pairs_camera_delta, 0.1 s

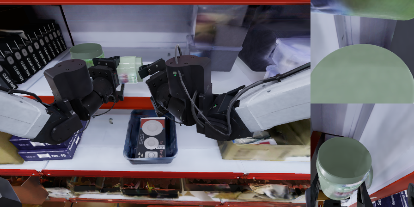R -16 -59 441, -47 -40 79, 32 76 57, 98. L -114 -99 477, 28 -61 74, -3 -78 -63, 80. Camera 332, 0 -77 -64

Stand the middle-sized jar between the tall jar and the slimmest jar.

R: position x=-11 y=-15 z=-9 rotation rx=-1.4 ry=-3.8 rz=+8.4 grip=+1 | L: position x=+0 y=+0 z=+0 rotation rx=+0.1 ry=+0.1 rz=+0.0 grip=-40
